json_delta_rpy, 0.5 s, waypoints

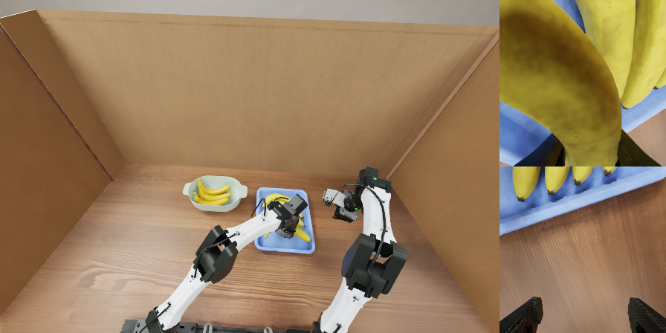R 411 -357 185, 26 18 -95, 93 -33 19, 58. L 379 -186 80, 27 -33 -91, 84 -37 38, 32. Camera -49 -19 901, 69 3 -72, 6 -100 2

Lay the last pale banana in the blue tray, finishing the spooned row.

{"right": {"position": {"x": 0.0, "y": -0.1, "z": -0.1}}, "left": {"position": {"x": -2.5, "y": 1.5, "z": -45.4}, "rotation": {"roll": 2.0, "pitch": 0.1, "yaw": -0.6}, "grip": 0.00}}
